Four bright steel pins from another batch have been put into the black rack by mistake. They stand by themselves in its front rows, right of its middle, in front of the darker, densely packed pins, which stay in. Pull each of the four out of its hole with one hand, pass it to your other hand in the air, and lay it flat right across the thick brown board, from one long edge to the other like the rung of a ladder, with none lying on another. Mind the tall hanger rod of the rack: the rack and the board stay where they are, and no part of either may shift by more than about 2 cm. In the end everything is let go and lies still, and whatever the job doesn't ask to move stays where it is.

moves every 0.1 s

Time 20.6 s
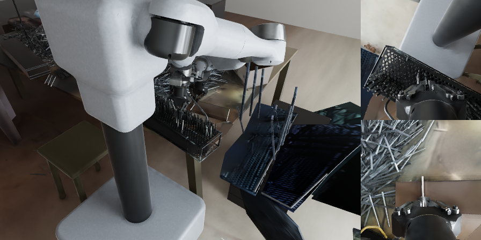C539 R519693523488596525590521461009e566578434 L499673461494600494402495521006e450564529

R500499501500500500511 L502500501500500500492e498505500
R501500500
hold
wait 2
R504482495501499499507 L502484502
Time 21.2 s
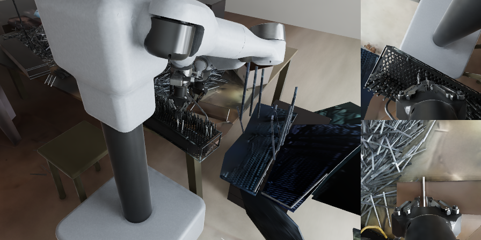C539 R519692523488596525590521461016e567577433 L499672461493600493402495521003e449564530

R506464490502497499507 L503468503
R505448490508492501505 L504455504
R503442489512487502500 L504451504
R503442485512486502500 L504450505
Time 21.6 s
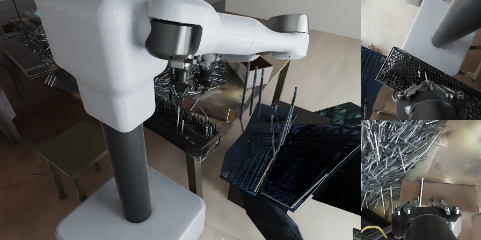C539 R524673518485593534594524475022e576567421 L500655462493599493402494520004e447555532

R502441486513486502500 L505450505
R500451484512487501500 L506463503498500495497e486467505
R499461482511489501500e512474463 L506477501495499490497e473476509
R496470484509490501500e508476470 L501486503495499491497
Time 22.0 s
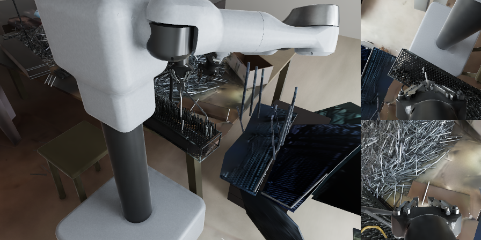C539 R525655512477586546596528496022e583557404 L502642463501599488402503519004e440545534

R498473480509489501500 L500490500493499491497
R496474475511488501500 L502492498492499488497
R497483479507492501500 L500495498494499492497
R493486477508491502500 L499495497493500492497
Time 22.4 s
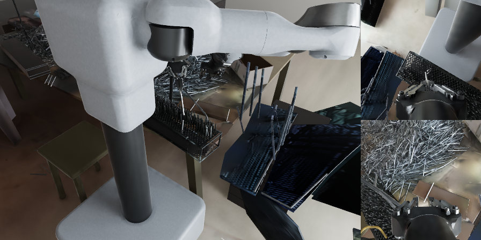C539 R524647504469579553595527514022e584552389 L503639463515597479403518517004e425548537

R494484472511488501500e498488458 L502493497491499488497
R497491475507492501500e498488469 L499496499494499492497e468505502
R493491476508492501500 L499495498494499492497e471504500
R492491470511489501500 L501493498492499489497
